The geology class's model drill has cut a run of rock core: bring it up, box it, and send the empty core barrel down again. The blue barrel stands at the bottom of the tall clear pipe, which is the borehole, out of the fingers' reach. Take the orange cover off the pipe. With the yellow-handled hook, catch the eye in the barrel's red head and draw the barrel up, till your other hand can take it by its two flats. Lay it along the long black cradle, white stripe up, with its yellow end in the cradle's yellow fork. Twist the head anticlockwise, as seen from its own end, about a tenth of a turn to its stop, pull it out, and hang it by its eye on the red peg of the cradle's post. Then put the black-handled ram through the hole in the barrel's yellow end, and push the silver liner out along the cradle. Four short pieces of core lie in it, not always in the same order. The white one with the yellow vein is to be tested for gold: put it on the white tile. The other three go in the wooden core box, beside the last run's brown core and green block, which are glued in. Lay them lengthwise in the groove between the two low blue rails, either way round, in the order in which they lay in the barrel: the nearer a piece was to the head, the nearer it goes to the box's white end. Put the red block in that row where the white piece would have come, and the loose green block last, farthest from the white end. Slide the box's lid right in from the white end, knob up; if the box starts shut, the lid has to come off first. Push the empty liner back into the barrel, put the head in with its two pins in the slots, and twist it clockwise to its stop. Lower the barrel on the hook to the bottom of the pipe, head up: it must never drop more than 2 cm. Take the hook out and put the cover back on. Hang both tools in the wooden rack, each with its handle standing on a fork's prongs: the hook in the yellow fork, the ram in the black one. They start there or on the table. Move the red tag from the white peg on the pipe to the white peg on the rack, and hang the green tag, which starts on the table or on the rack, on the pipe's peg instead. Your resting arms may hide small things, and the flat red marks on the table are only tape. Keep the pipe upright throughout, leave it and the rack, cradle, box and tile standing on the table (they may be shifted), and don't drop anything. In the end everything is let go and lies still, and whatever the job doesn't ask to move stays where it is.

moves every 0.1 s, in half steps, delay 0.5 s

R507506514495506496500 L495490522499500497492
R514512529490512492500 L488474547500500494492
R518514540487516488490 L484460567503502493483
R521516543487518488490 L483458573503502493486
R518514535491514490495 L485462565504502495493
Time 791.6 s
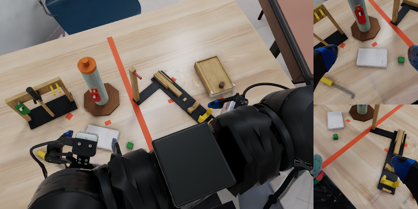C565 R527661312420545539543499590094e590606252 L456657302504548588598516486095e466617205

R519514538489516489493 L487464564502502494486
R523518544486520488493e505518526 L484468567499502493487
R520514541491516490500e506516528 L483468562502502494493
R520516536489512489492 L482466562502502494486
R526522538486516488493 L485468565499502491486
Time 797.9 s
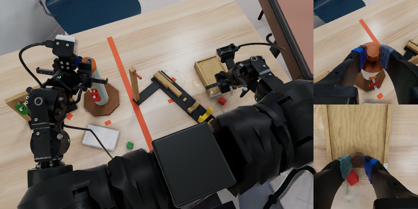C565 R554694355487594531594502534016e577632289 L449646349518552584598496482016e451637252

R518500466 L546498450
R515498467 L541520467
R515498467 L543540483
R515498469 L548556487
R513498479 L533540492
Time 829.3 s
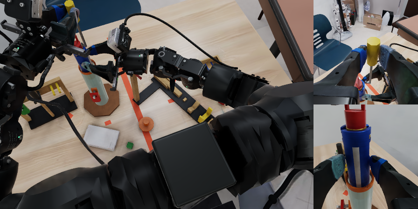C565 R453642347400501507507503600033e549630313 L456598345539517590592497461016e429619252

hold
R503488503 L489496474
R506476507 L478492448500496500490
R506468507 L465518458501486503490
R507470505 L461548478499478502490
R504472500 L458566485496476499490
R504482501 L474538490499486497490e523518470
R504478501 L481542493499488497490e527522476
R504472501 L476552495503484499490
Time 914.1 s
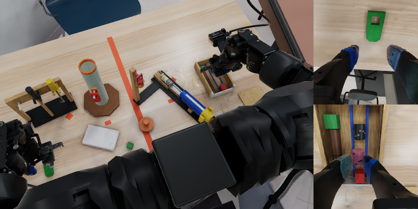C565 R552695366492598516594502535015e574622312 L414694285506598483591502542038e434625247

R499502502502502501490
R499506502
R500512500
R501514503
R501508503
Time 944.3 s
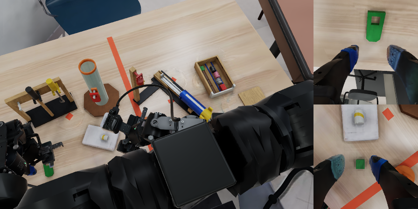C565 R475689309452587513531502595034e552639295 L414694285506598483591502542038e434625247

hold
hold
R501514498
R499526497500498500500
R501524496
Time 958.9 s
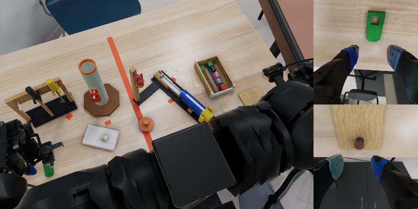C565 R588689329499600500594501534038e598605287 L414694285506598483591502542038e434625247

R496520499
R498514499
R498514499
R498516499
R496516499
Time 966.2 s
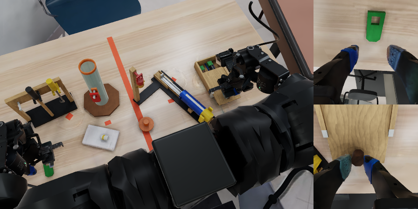C565 R558694346499600502594500533016e581625299 L414694285506598483591502542038e434625247

R495500513
R495500513
R493500512
R494500510
R494500510e497492514
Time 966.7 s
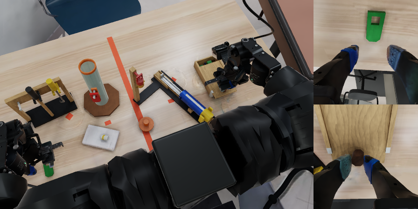C565 R555694351499600501594500533016e577626304 L414694285506598483591502542038e434625247

R494500510e498492514
R498500506
hold
hold
hold
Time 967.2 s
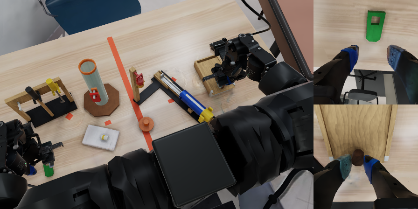C565 R554694355499600502594500534016e574627306 L414694285506598483591502542038e434625247

R500500500499500502514 L501492509507500503500
R500500500499500502509 L503486519517502505500
R501500498500500500513 L506478528529504508500
R501500498500500500508 L508472533535504510500
R500472500 L508470533537506510500
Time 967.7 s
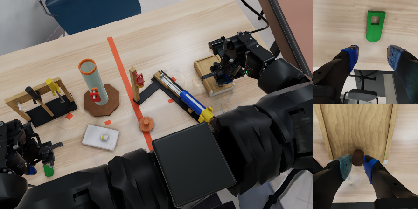C565 R553694356499600501594500534016e574626308 L414694285506598483591502542038e434625246

R497442501500498500500 L510470534537506510500e495480459
R468450511507492505487 L509474525530504510500e496482468
R439472518510488506487 L507478520523504507500
R424482517510486508493 L508482518521504506500
R445488508506488507500e486496518 L503486514516502504500
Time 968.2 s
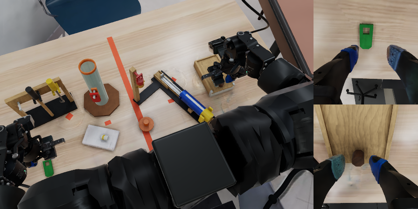C565 R553693356499600501594501534034e574626308 L416690292500600505592498539038e434624240

R448490511507490505489e486494518 L503486514516502504500
R441490517509486504489 L501482520521502506500
R425490521512484507494 L504480521525504508500
R451494510507490505500 L503488510513502505500
R455502510507490505500 L504488510513502505500
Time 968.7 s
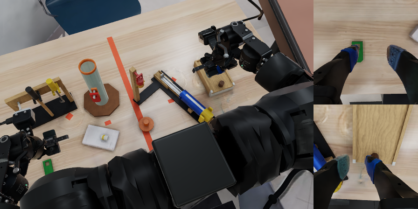C565 R543684359494600506591503541022e573625310 L418684299494595529594495535038e434621233

R442506515509486506500 L506482522523504507500
R424506512510484508500 L510482523525504508500
R428510514510484508500 L511482522524504505500
R431514515509484506500 L510480523524504505500
R429516517509486506500 L506480522523502507500
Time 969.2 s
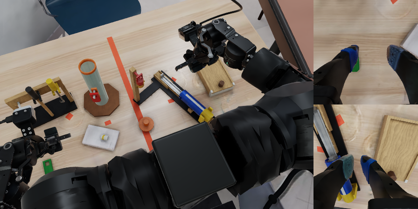C565 R530682363489599513587503550010e567625314 L418680303490589544594494533038e435620230

R455510510505492504500 L507490514514502503500
R460516508506490502500 L507488516516502502500
R451526515509488504500 L506478524526502506500
R443524507506488507500 L508482518523502507500
R471532501501494503500 L509484521526504506500
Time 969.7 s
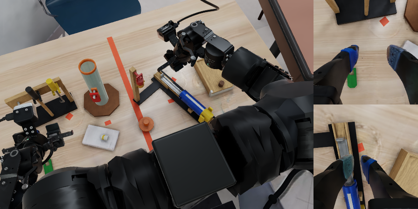C565 R512685368481596520579503561010e557627317 L419675309486577563596495528038e438621227

R495540502 L510480528533504509500
R509536493 L510478530535504510500
R510522485 L511478532534504507500
R518510481 L510476534535504510500
R525504476497500497500 L509472536537504510500
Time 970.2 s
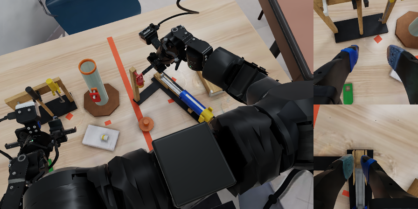C565 R500689371474594524573503568010e547627318 L421670315484562577597495524038e441623225

R529502466491500490500 L508480527529504508500
R531502461484498485500 L506484522522502505500
R534502460481500482500 L504492512512502503500
R535502462480500479500 L502500505
R530502463480500481500
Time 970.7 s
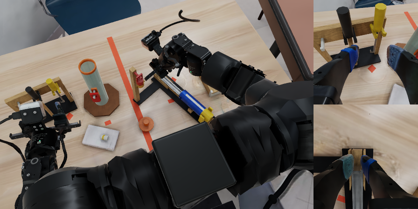C565 R503695369475594524573502568010e546628317 L423662324483532593598497519038e445627227

R527500470484500485500
R521498480489500489500
R517500483492500493500
R513500484495500496500
R512500486
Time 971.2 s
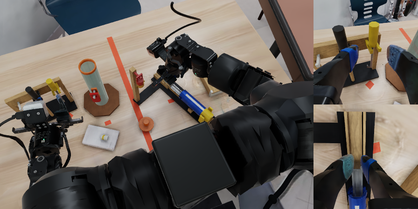C565 R511695360490599509573501568010e550628316 L424660327484518597599498517038e447630229

R511502483495500496500
R510504485
R509502489
R512502486
R511502489
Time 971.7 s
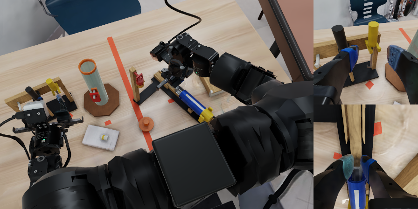C565 R515695356497600502573501568010e552628316 L424660328484518597599498516038e447630229

R503500493
R500500496
R501500496
R501502496
R501502496
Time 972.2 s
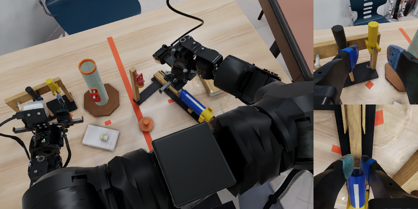C565 R518695353499600501573501568010e554628315 L424660328484518597599498516038e447630230

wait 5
R495480507
R490462513
R484446507511500511500
R482440497523500522500
R483458484526498526500
R478472485527498528500
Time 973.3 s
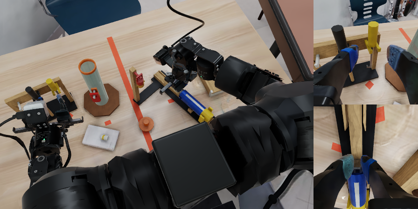C565 R518695352499600499573501568010e555629315 L424660328484518597599498516038e447630230

R477474487529498529500e552500467
R482476486532500528500e549498464
R481478484530498527506
R479480477527498528506
R483476484529500529507
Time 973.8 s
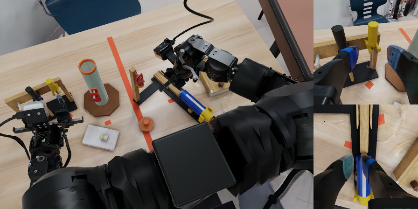C565 R515684351485598513573502568010e564628311 L424660328484518597599498516038e447630230

R483478483528500526500
R483478484528500526506
R481476484529500529500
R483478483528500526505
R483480483528500526500
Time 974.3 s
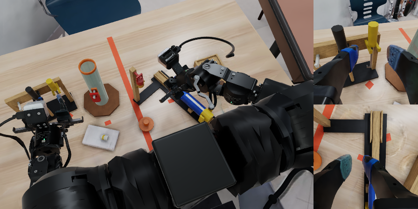C565 R510678347461584538573503569016e575628302 L424660328484518597599498516038e447630230

R481482482528500526506
R483486478527500528505
R485488479526500526506
R484488476526500526500
R480484479527500528506e478518463
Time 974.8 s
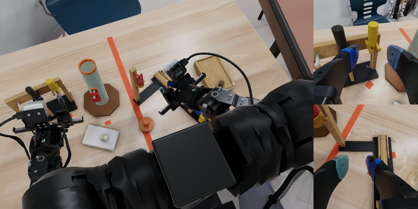C565 R505672343443559557572502569025e580629291 L424660328484518597599498516038e447630230

R480486479526500526500
R483484483526500526505
R483482483528500526500
R484486485521500522500
R487490490517500517500
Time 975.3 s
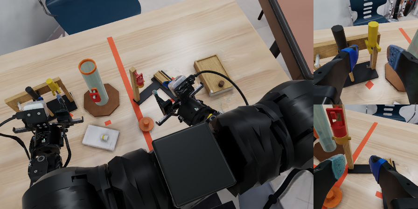C565 R501667339432525569572502569034e579631283 L424660328484518597599498516038e447630230

R491494494511498511500
R494498498
R496498499
R496496499
R496496499
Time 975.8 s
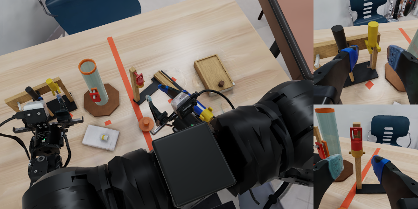C565 R497662334431494572572502569040e572635278 L424660328484518597599498516038e447630230

R496498499
R496498500
hold
hold
hold
hold
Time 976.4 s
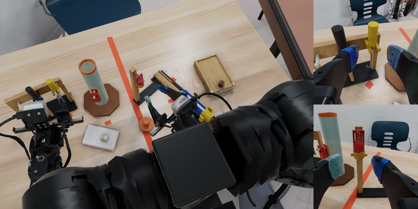C565 R497662334431490572572502570040e570636277 L424660328484518597599498516038e447630230

R489498511
R480498522500496500500
R484496519
R489498517
R485500516
R484500517
R488498514
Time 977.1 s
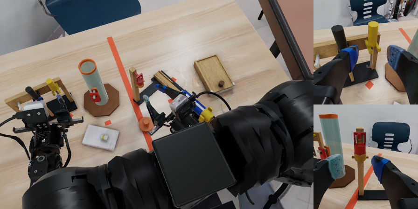C565 R495662335430489571571503570040e569637278 L424660328484518597599498516038e447630230

R492500510
R492500510
R492500510
R489500511
R493500508
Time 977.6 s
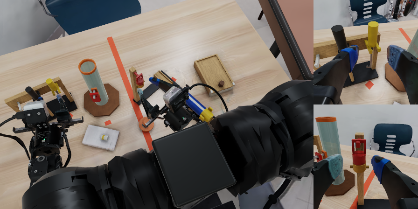C565 R491661339429488570570502571040e566638281 L424660328484518597599498516038e447630230

R496500505
hold
R500502500500498500461
R500502500500498500461
R502502501500500500477
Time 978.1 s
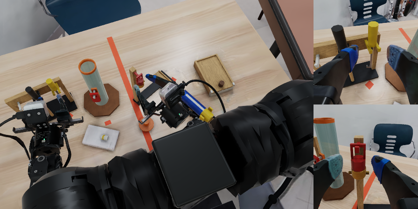C565 R489660342429488570570502571040e564639283 L424660328484518597599498516038e447630230

R502502501500500500481
R502502501500500500481
R500502500500500500481
hold
hold
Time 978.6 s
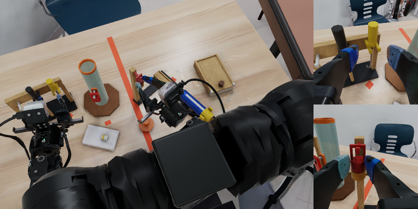C565 R488661342429488569570503572020e564639283 L424660328484518597599498516038e447630230

hold
hold
R504490500
R508478501
R518478492
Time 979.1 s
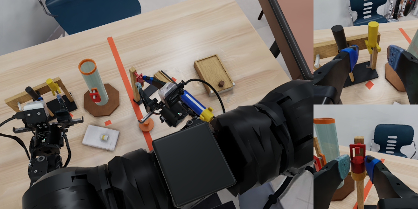C565 R488661342429488569570502572020e564639283 L424660328484518597599498516038e447630230

R526484483
R540500475493500495490
R549506475489500491490
R540514486480498485490
R529518499471496480490
R524514505471494480490
R521510506473494482490
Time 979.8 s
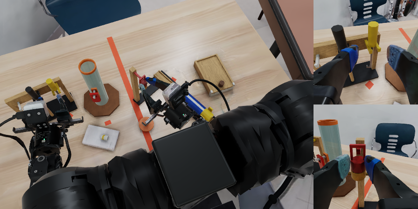C565 R492659339428491568568503573020e569637282 L424660328484518597599498516038e447630230

R521514506471494480490
R520512510471492480490
R519512512471492480490
R517512516473494481490e510488519
R517514517473494481490e503494520
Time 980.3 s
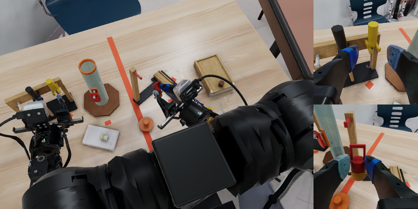C565 R501665337427519565567508573020e580630282 L424660328484518597599498516038e447630230

R515514521473494481490
R517514528473494481490
R516518530471494480490
R514522534473494476490
R508520533474494479490
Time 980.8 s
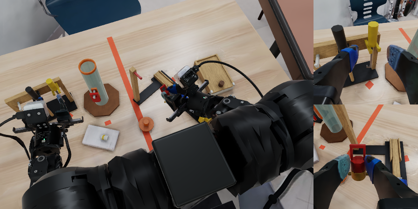C565 R506672338430552550565517574020e584626288 L424660328484518597599498516038e447630230

R501518535471494480490
R501520535470494479490
R502518542471496480490
R503520540472496478490
R504524538470496477490
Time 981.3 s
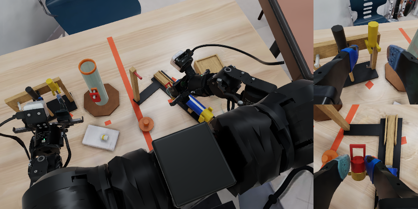C565 R510678344441576528565524572020e581626297 L424660328484518597599498516038e447630230

R504526538470494479490
R505516526483498489490
R505518515491502494490
R507526505491500494490
R504526506493498495490
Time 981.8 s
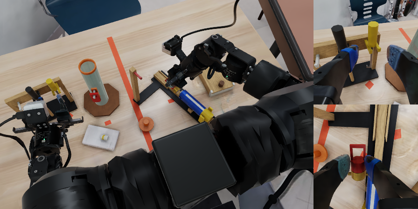C565 R511684352458591501567530568020e568627310 L424660328484518597599498516038e447630230

R501518509495498496490
R500514506
R499512504
R502514501
R500514500
